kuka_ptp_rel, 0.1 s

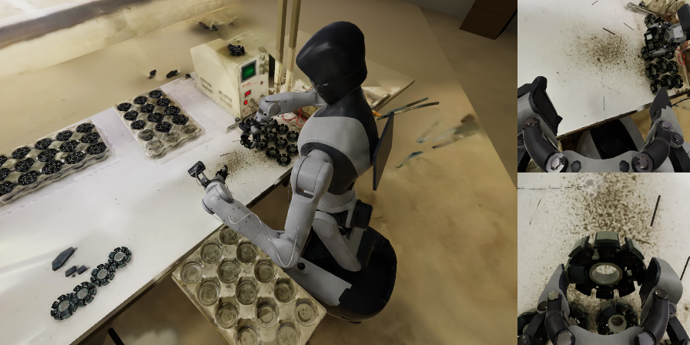R joints -28 -46 22 -89 -25 -25 46, 474 -80 109, 21 63 -75, 92 -39 -6, 91. L joints 89 -51 -110 -115 6 -11 -69, 415 278 253, 57 -65 -50, -43 -76 49, 109. Camera -111 800 1182, 31 -53 -79, -87 -50 0

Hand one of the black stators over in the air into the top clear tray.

R: PTP_REL {A1 -1.09, A2 -0.03, A3 0.19, A4 -0.27, A5 -2.21, A6 -2.41, A7 -4.30}
R: GRIP(49.7)
L: PTP_REL {A1 0.27, A2 -0.88, A3 0.54, A4 0.99, A5 -1.72, A6 -0.93, A7 -0.23}
L: GRIP(108.2)
